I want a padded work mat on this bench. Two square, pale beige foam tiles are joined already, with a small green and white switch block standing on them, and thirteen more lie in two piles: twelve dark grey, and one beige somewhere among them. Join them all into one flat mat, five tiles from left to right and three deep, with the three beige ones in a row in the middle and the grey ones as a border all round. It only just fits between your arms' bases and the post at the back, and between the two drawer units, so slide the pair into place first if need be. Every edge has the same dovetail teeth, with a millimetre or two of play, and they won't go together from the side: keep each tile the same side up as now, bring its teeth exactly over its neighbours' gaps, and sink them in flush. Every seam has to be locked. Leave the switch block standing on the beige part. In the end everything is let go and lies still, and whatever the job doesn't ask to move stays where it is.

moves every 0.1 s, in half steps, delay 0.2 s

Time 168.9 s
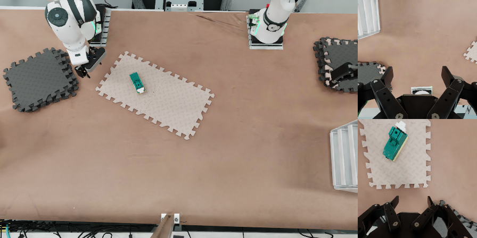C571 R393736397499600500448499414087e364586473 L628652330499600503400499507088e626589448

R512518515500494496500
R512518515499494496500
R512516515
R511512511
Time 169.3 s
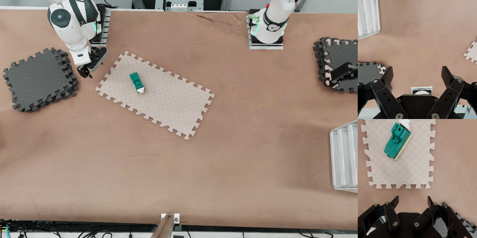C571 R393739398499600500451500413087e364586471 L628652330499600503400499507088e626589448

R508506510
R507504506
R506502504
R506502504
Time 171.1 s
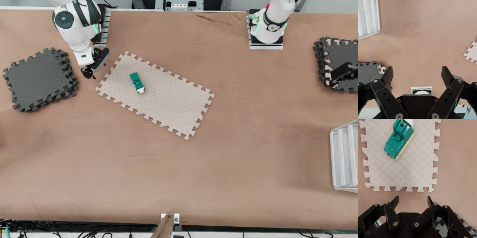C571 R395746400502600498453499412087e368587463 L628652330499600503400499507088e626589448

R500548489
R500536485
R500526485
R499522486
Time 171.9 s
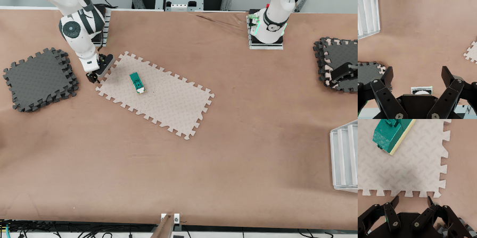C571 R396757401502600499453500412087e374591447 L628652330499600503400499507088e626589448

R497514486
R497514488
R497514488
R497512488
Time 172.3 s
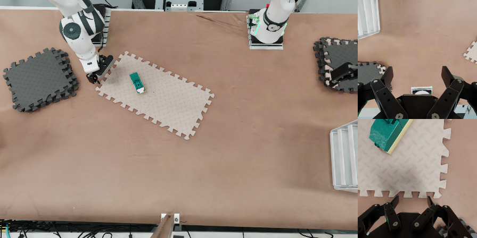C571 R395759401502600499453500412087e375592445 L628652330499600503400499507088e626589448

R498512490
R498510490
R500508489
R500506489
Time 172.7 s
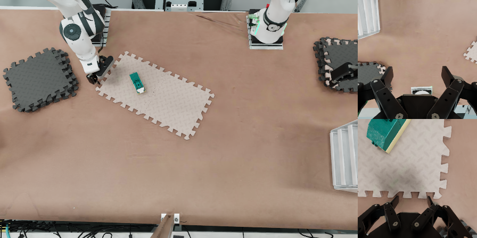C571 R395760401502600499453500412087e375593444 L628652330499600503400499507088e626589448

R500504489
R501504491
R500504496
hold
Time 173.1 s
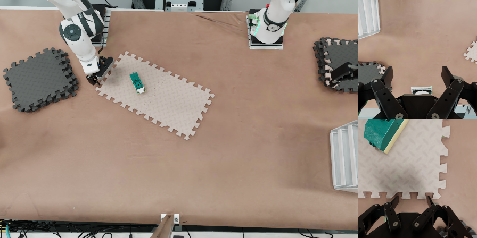C571 R395760400501600499452500412087e375593443 L628652330499600503400499507088e626589448

hold
hold
hold
hold
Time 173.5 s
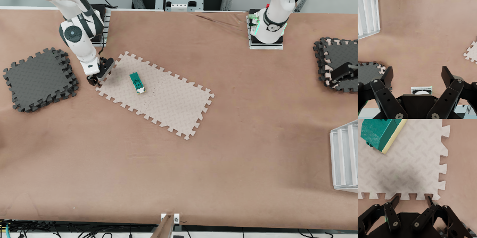C571 R395761399501600499452500412087e376594441 L628652330499600503400499507088e626589448

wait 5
R500496500500500500460
R500496500500500500460
R497496493500500500460
R494490485500498500460
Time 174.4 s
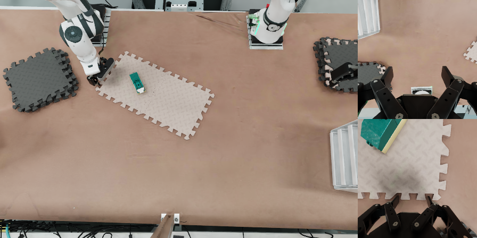C571 R395761399501600500452500412080e376594441 L628652330499600503400499507088e626589448

R492490473500496500460
R487492462500492500460
R484492455500490500490
R483494451499490498490
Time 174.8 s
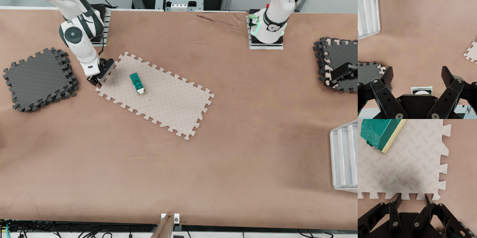C571 R395761398500600500453500412073e375594441 L628652330499600503400499507088e626589448

R485498450499490498490
R486500449499490498490
R489504451501490497490
R489508451501490497490
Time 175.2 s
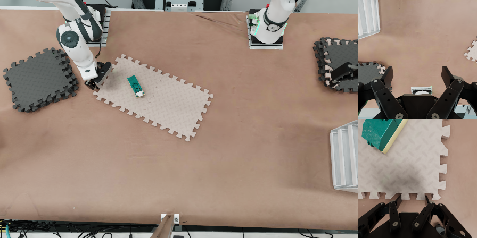C571 R392759391500600500456500410073e374594441 L628652330499600503400499507088e626589448

R491510450501490497490
R491512450501490497490
R491512450501490497490
R491512450501490497490
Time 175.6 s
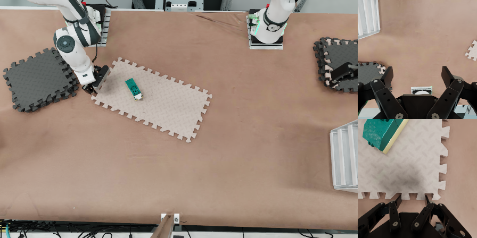C571 R390759385500600500460500408073e372594439 L628652330499600503400499507088e626589448

R491510450501490497490
R491510450501490497490
R493510449501490497490
R492510447501490497490
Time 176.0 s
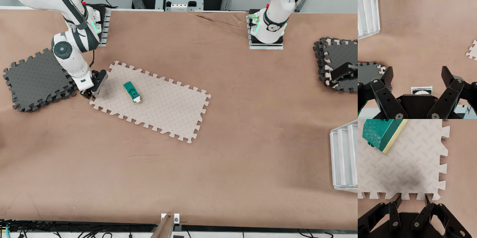C571 R388759378500600500464500407073e372596436 L628652330499600503400499507088e626589448

R492510447501490497490
R492512447501488497490
R493512449501488497490
R493512449501488497490
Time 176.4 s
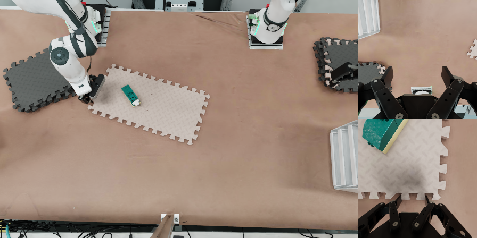C571 R386759372499600500468500405073e371597433 L628652330499600503400499507088e626589448

R493512449501488497490
R492512447501488497490
R492512447501490497490
R493512449500490496490
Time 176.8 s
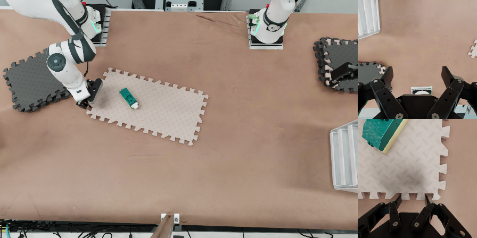C571 R384759365499600500473500404073e370599430 L628652330499600503400499507088e626589448

R493514449500488496490
R495514448500488496490
R495514448501488497490
R494512446501488497490
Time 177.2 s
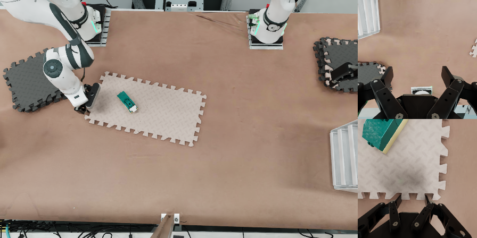C571 R382759358499600500477500403073e369600427 L628652330499600503400499507088e626589448

R494512446501488497490
R494514446500488496490
R495514448500488496490
R495514448500488496490
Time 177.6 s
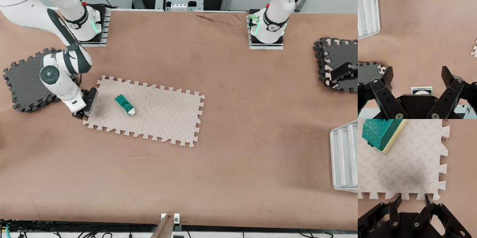C571 R380758352499600500481500402073e368602424 L628652330499600503400499507088e626589448

R495514448500488496490
R496514446500488496490
R496514446500488496490
R496514446500488496490
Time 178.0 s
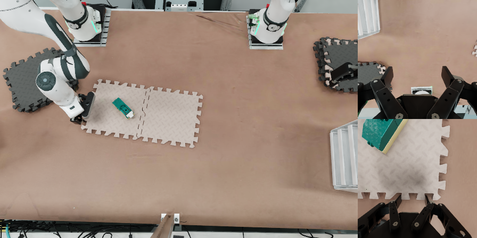C571 R378759345499600500485500401073e366605421 L628652330499600503400499507088e626589448

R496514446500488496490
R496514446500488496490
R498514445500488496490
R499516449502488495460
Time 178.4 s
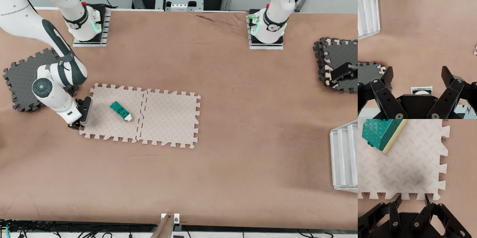C571 R376758338499600500489500401070e365607418 L628652330499600503400499507088e626589448

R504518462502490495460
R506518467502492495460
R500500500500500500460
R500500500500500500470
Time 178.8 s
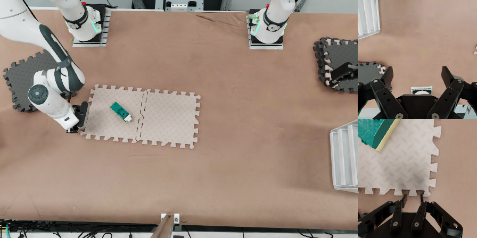C571 R374758332499600500493500400037e364609416 L628652330499600503400499507088e626589448

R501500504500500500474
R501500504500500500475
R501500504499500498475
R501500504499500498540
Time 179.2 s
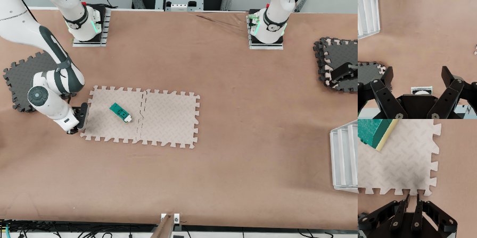C571 R374758331498600500493500400025e364610415 L628652330499600503400499507088e626589448

R501500504499500498540
R501500504499500498540
R501500504499500498540
R503500503499500498540
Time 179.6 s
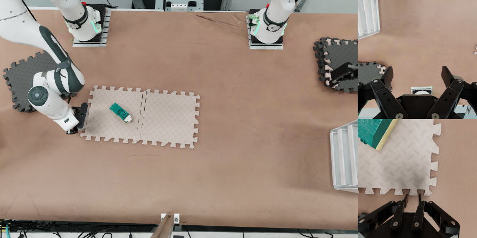C571 R374758331498600500493500400041e364610415 L628652330499600503400499507088e626589448

R503500503499500498529
R506500504499500498516
R506500504499500498505
R506500504
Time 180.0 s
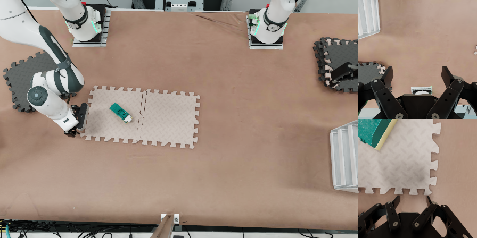C571 R374758331498600500492500400085e364610415 L628652330499600503400499507088e626589448

R503500503
hold
hold
hold
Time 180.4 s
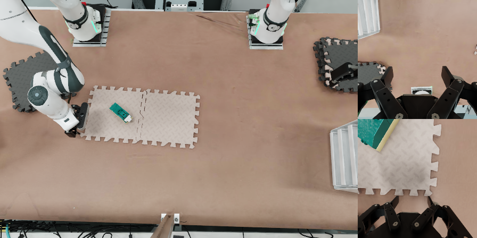C571 R374758331499600500493500400087e364610415 L628652330499600503400499507088e626589448

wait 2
R504500509
R508500516
R512500525501502497500
R514498529
R511496522
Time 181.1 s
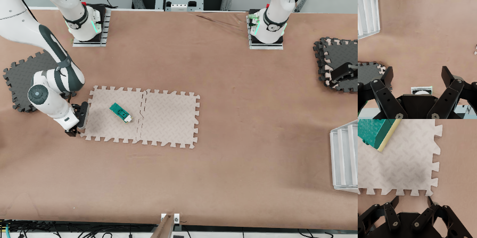C571 R375758333499600500493500400087e364609416 L628652330499600503400499507088e626589448

R510498520500502496500
R509500518
R508502514
R506506510
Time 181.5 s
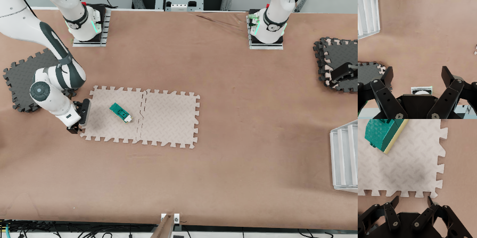C571 R376758336499600500493500400087e364608417 L628652330499600503400499507088e626589448

R506510504
R504510500
R504512499
R504512499
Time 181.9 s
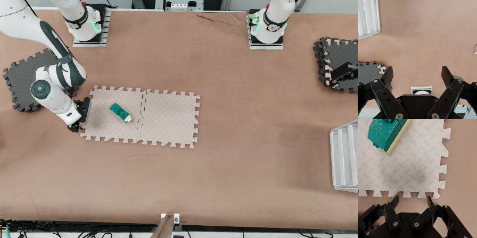C571 R376759338500600500493500400087e363608418 L628652330499600503400499507088e626589448

R503514497
R505514496
R505516496
R505516496
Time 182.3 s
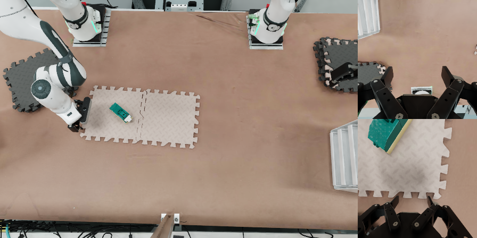C571 R377759338500600500493500400087e363608418 L628652330499600503400499507088e626589448

R504516494
R504514494
R504514494
R504514494
R504514494
R504514494
R503512492
R503508492
R503502490
R501502491
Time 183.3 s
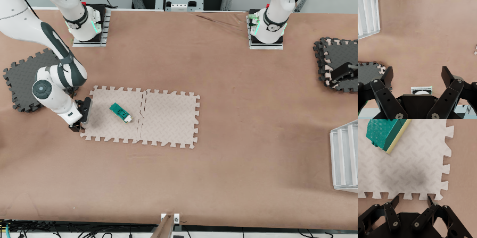C571 R377761339501600500492500400087e363608417 L628652330499600503400499507088e626589448

R502502493
hold
hold
R499496503
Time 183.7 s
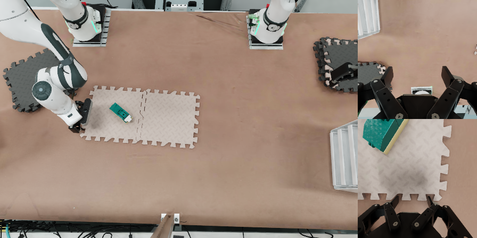C571 R377761337501600500491500400087e363609416 L628652330499600503400499507088e626589448

R499496503
R500496504
R498496505
R497496503
R497496503
R497496503
